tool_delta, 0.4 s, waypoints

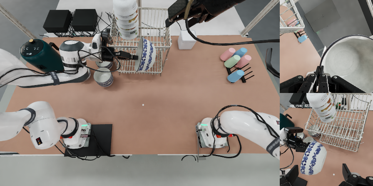R 119 256 336, -41 83 38, 90 30 32, 89. L -29 477 384, 99 12 -7, 7 -87 -49, 4. Camera 936, -1 93 36, 100 2 0

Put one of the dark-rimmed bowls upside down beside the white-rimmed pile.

R501502500500500500501 L542527557489516496496
